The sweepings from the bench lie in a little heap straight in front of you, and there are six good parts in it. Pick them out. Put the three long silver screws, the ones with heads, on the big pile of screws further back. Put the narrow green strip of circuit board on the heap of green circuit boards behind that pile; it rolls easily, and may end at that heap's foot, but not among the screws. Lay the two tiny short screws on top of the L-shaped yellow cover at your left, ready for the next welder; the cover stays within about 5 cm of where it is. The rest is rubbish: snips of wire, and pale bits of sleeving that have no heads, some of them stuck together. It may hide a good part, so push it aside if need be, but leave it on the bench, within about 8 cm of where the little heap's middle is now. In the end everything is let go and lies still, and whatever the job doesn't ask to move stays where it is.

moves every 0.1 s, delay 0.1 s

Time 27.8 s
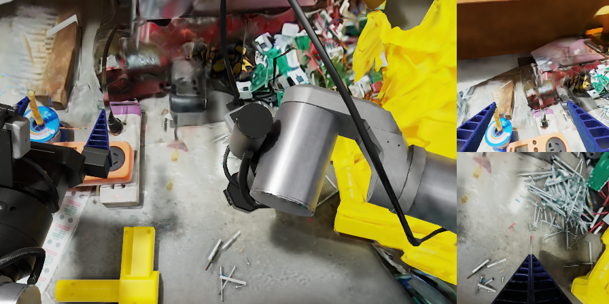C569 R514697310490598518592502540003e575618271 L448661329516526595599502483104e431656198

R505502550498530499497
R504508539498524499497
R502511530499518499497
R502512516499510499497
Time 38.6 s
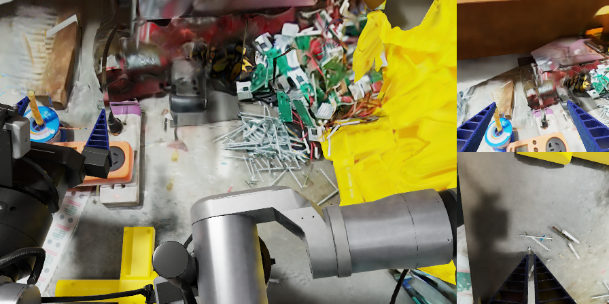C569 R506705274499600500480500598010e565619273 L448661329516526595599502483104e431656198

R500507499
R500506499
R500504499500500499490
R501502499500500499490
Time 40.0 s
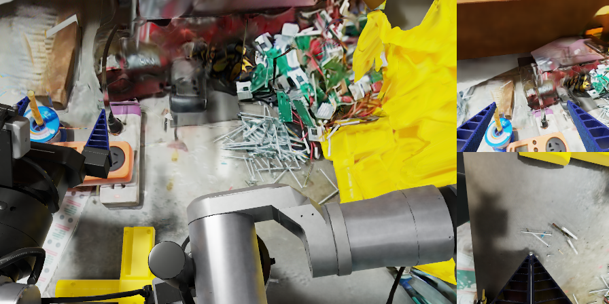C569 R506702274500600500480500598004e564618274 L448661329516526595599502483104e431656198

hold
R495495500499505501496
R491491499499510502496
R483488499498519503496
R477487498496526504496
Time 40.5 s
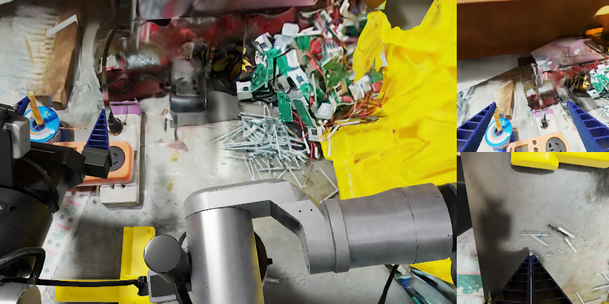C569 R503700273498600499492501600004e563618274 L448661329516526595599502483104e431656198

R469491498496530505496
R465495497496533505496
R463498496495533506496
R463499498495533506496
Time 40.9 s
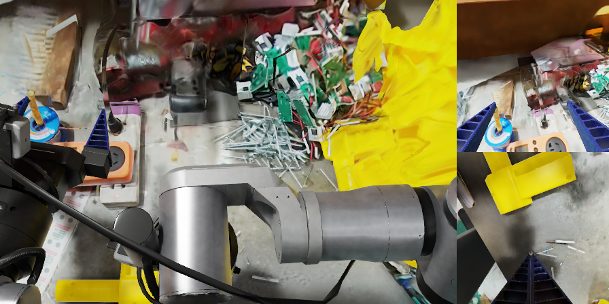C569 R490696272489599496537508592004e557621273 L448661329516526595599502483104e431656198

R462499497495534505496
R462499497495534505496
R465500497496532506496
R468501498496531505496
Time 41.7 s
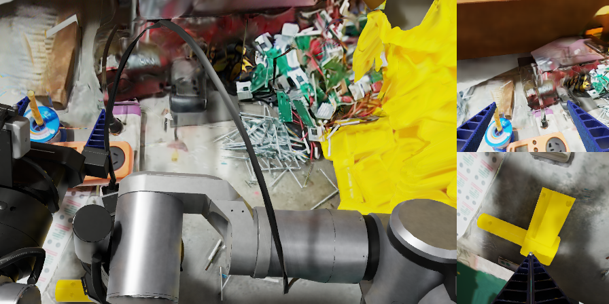C569 R466699272474597501591524533004e546629268 L448661329516526595599502483104e431656198

R500506499500501500514
R500502500500501500505
hold
hold
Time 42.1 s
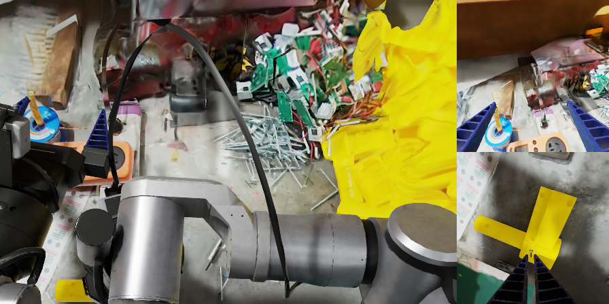C569 R466700272474597501592525531009e546630267 L448661329516526595599502483104e431656198

hold
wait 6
R502493500500500499500
R504486500500501498500
R518486506500502496509
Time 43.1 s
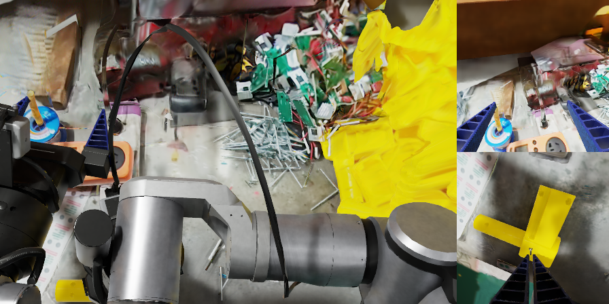C569 R466698271475597501592523531008e548628268 L448661329516526595599502483104e431656198

R533492512500502494509e517487511
R545498516500502492505e526488510
R552501517500502491500
R554504517499503491495
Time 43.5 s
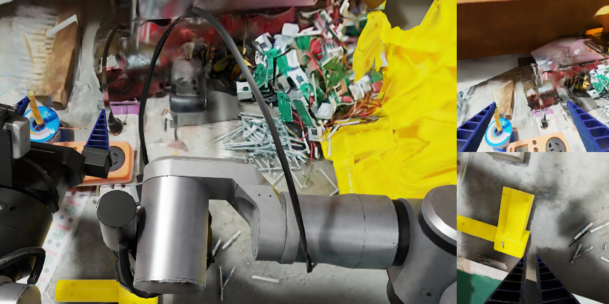C569 R481697276484599501595515528016e554625271 L448661329516526595599502483104e431656198

R553505517499503492495
R545509514500502493500
R538512511500502494500
R527511507500501495500
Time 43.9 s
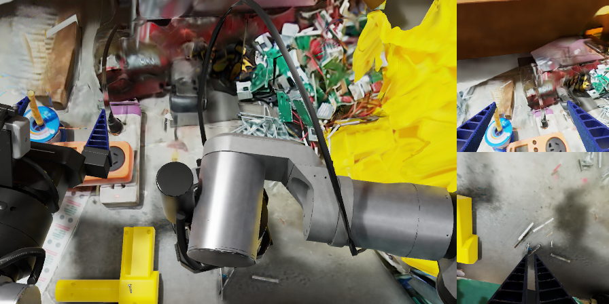C569 R502700282496600501597504524011e565623271 L448661329516526595599502483104e431656198

R518509506500501497500
R509505503
R504502501
hold
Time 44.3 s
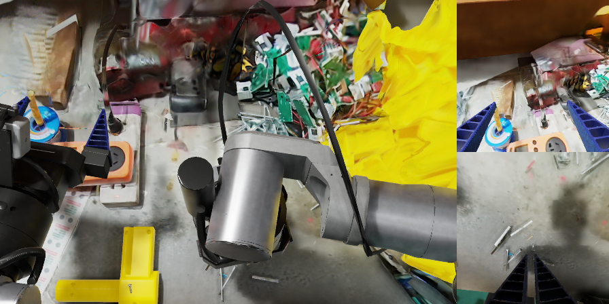C569 R508703283499600500597501523011e568624270 L448661329516526595599502483104e431656198

hold
R502505501
R503510502
R503511502
R501510501
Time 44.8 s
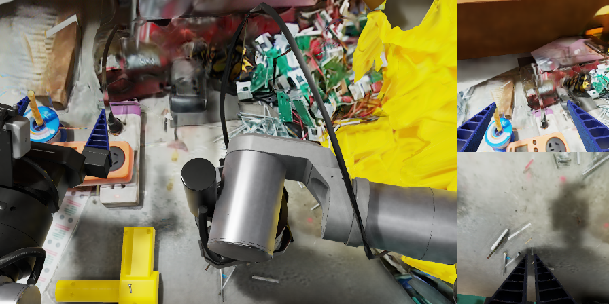C569 R509705284499600501597501523011e568624270 L448661329516526595599502483104e431656198

R500508500
R501506499
R501503500500500499488
R500501500500500499488
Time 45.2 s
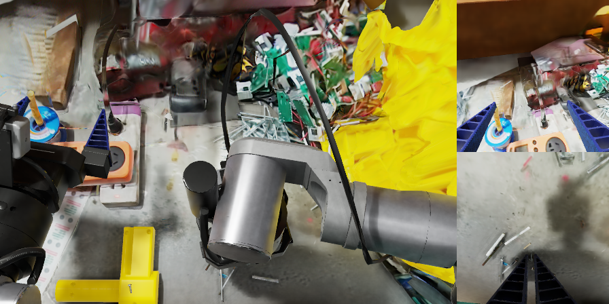C569 R509708284499600500597501523007e568625269 L448661329516526595599502483104e431656198

hold
hold
hold
R501493500
R501486500
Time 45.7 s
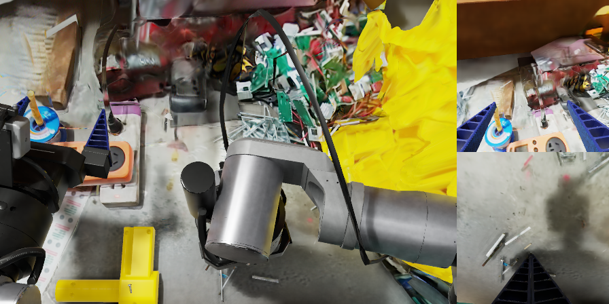C569 R509708283500600500597500523003e568625269 L448661329516526595599502483104e431656198

R499483501
R499484501
R499490501
R499496501
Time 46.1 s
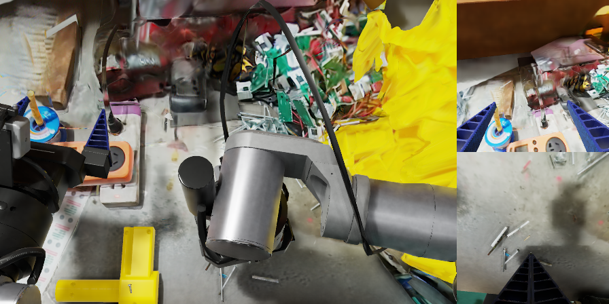C569 R509702284500600500597500523003e568623270 L448661329516526595599502483104e431656198

hold
hold
R494493498500500501497
R488488496500500502497
R472487491500500504497
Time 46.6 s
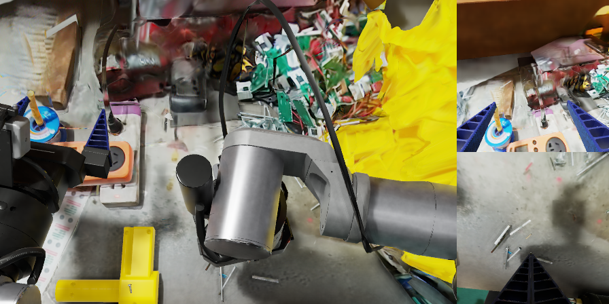C569 R508700283499600501597500523003e567623271 L448661329516526595599502483104e431656198

R461488487500500505497
R451493483500499505497
R446497482500500505497
R447499482500500505497
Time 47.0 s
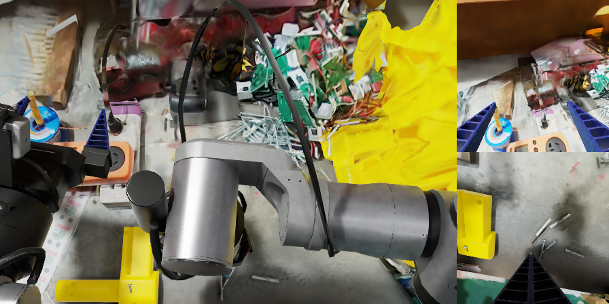C569 R487696277491600501597508523003e555623271 L448661329516526595599502483104e431656198

R451500484500500504497e464496498
R465506489500500503497e474496498
R478512495500499503497
R491512499
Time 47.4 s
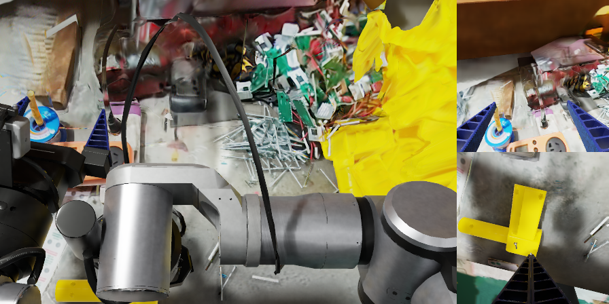C569 R471698273485599501596514523003e544623271 L448661329516526595599502483104e431656198

R498510499
R500506500500501499514
R500503499500500500506e499496502
Re500496503
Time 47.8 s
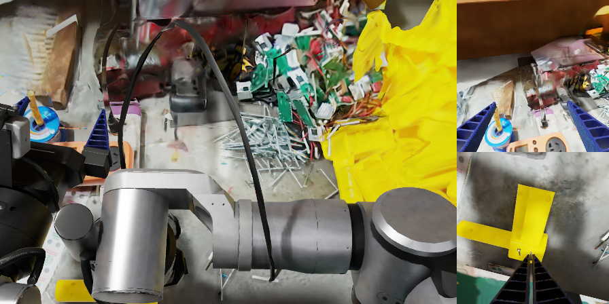C569 R470701272485599500596514523010e542624270 L448661329516526595599502483104e431656198

hold
hold
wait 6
R504491501503502499500
R508483502505504498500
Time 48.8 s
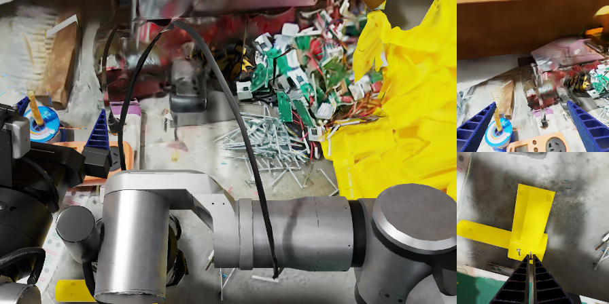C569 R471700272486599502597513521008e545623271 L448661329516526595599502483104e431656198

R527490507508505497510
R546500513511507496510
R554510511511508495500
R551513509511507496495
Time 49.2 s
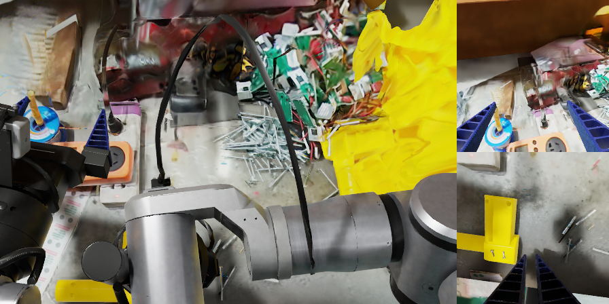C569 R484698276492598516599506513016e552622272 L448661329516526595599502483104e431656198

R538511505507505497495
R524509502504503498500
R511504502
R504502499
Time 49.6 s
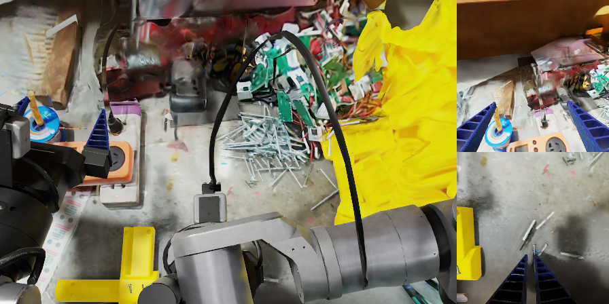C569 R498702278497597526600501507012e562623271 L448661329516526595599502483104e431656198

hold
hold
R501506501
R501511503
R501512503
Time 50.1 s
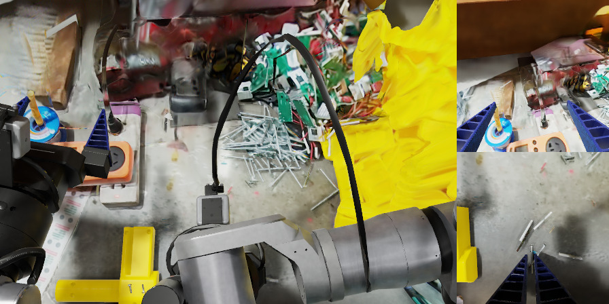C569 R499704279497596526600501506012e563624271 L448661329516526595599502483104e431656198

R500511503
R500509502
R500506501
R500503501500500499487
